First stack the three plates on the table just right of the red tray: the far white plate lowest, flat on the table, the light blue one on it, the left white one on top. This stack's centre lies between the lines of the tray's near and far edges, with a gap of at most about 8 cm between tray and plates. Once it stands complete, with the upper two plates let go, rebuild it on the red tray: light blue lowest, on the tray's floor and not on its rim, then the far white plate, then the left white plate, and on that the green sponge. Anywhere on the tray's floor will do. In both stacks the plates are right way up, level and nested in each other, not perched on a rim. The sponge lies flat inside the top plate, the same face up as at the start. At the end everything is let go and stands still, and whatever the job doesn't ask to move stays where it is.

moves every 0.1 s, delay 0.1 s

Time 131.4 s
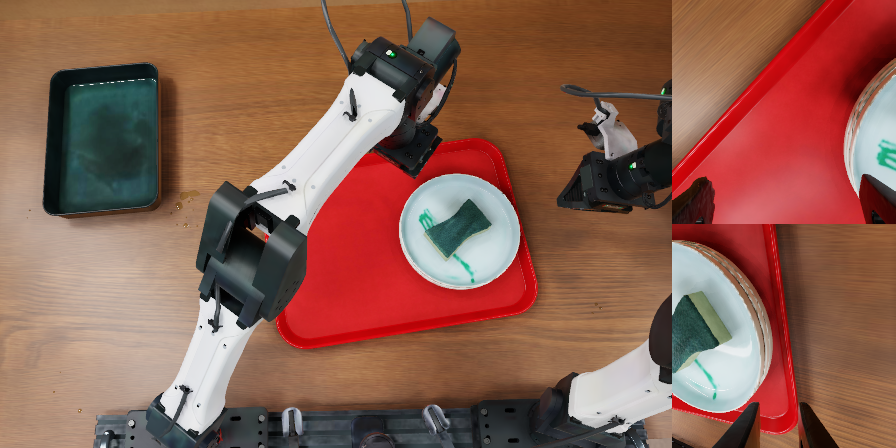C573 R581694315461592501592539502020 L519695336509599511581499442070

L489495512502498500500
L489495512
L491495512
L493495510
L495494508
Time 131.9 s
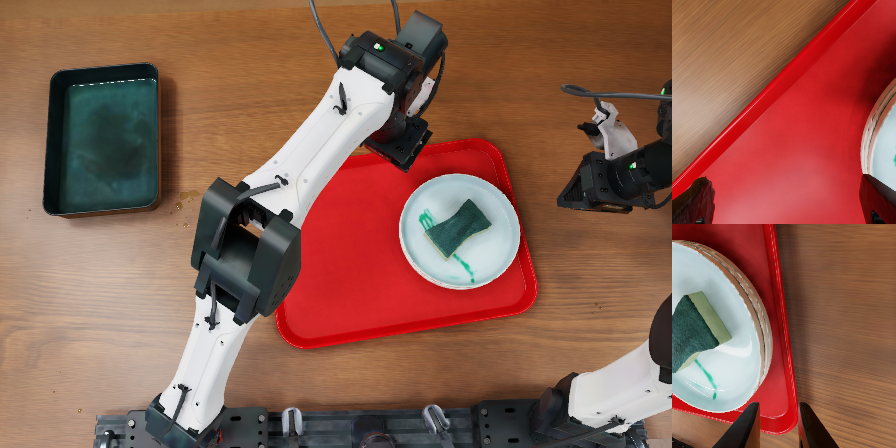C573 R581694315461592501592539502020 L516695338509599511582499443070

L496493507
L497493507
L496493507
L496493507
L496493507
L497493507
L496493507
L497493507
L498493506
L498494506
L498494506
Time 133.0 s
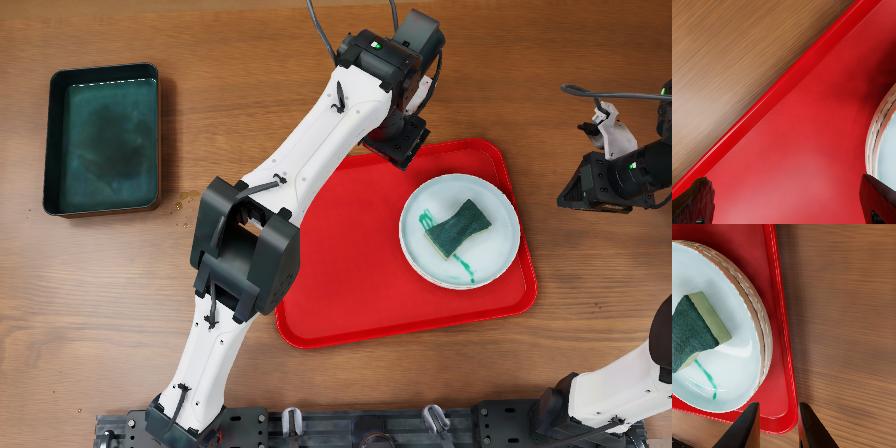C573 R581694315461592501592539502020 L516695339509599511582499443070

L498494506
L498494506
L498495506
L498495505
L498495505
L498495505
L498495505
L498495505
L498496505
L498498504
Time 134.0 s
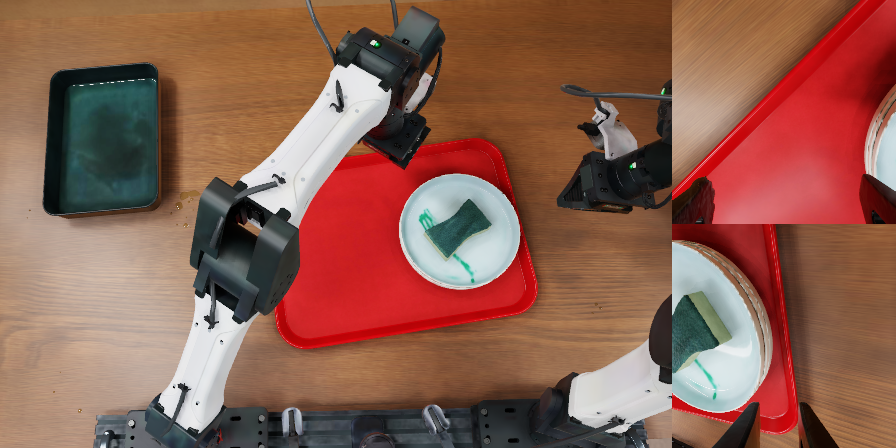C573 R581694315461592501592539502020 L516694340509599512582499443070

L498499502
hold
hold
hold
hold
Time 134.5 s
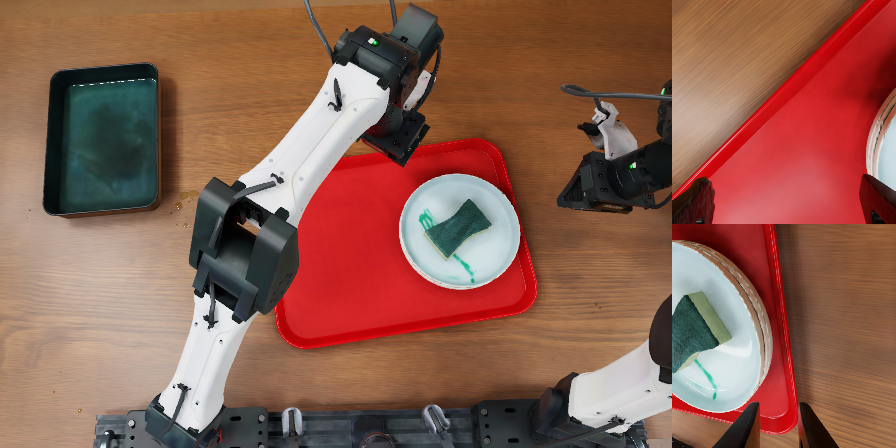C573 R581694315461592501592539502020 L516694340509599513582499443070

hold
hold
hold
hold
hold
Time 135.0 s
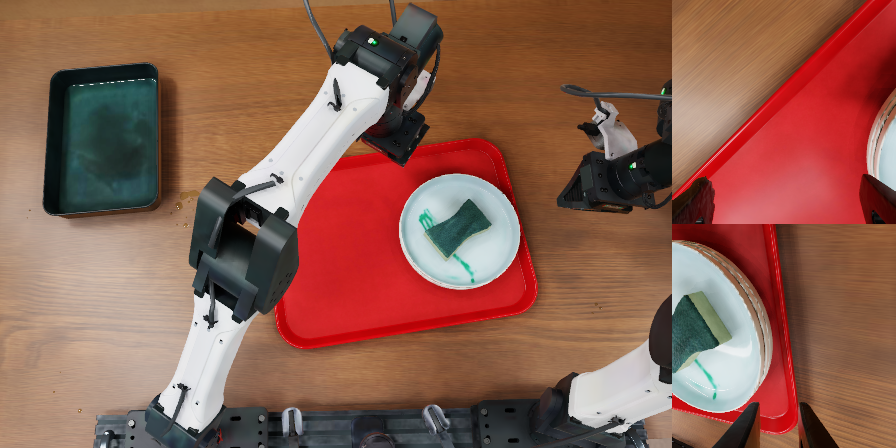C573 R581694315461592501592539502020 L516694340509599513582499443070

hold
hold
hold
